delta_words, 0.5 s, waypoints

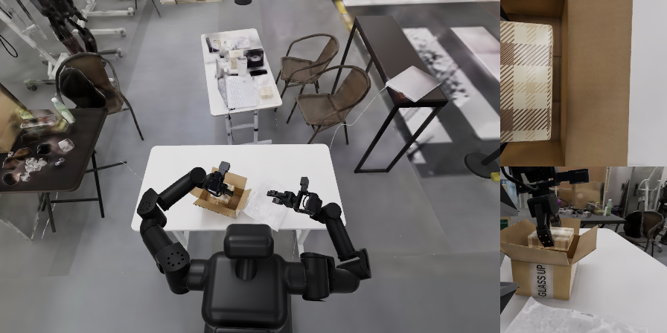R 101 1151 602, -84 40 37, 42 91 -4, 66. L -157 1242 678, 9 96 25, 94 0 -35, 92. Camera 1359, 0 83 57, 100 1 0

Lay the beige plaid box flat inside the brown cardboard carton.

R left 45 down 21 away 4 tipnear 9 cw 4 tipright 12 open 1 L left 5 down 60 away 2 tipaway 0 close 4
